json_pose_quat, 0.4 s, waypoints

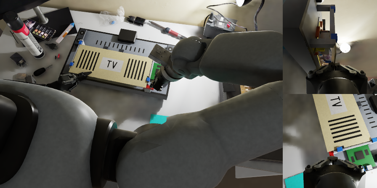R 325 -183 110, 11 33 -94, 95 -31 0, 0. L 345 71 106, 61 -80 0, 0 0 100, 3. Camera -36 -206 865, 39 7 -92, 17 -99 0
{"right": {"position": [0.325, -0.183, 0.110], "rotation": [0.102, -0.797, -0.578, -0.141], "gripper": 0.000}, "left": {"position": [0.345, 0.071, 0.106], "rotation": [0.670, 0.670, 0.226, 0.226], "gripper": 0.003}}

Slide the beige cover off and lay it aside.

{"left": {"position": [0.339, 0.070, 0.106], "rotation": [0.671, 0.670, 0.224, 0.225], "gripper": 0.000}}
